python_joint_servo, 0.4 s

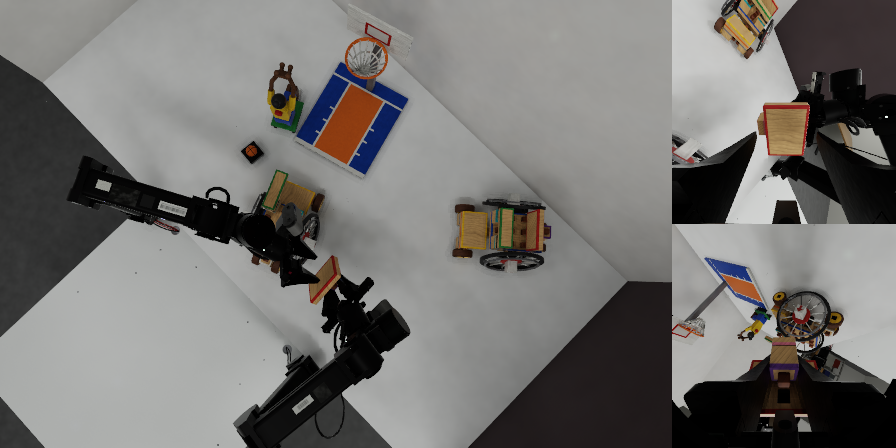R joints -8 65 65 -72 -56 72, 229 -186 217, 25 80 -54, -87 -6 -49, 31. L joints -61 92 84 -20 11 -51, 218 -138 265, 25 -84 -47, -38 -54 75, 75. Camera 244 -179 1233, 8 7 -99, 71 -70 0
right.servo_j([-0.136, 1.132, 1.142, -1.265, -0.981, 1.259])
right.gripper.move(0.031)
left.servo_j([-1.057, 1.599, 1.462, -0.354, 0.185, -0.899])
left.gripper.move(0.075)

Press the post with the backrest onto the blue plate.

right.servo_j([0.079, 1.219, 1.304, -1.341, -0.763, 0.680])
right.gripper.move(0.000)
left.servo_j([-0.815, 1.570, 1.456, -0.388, 0.196, -0.894])
left.gripper.move(0.076)
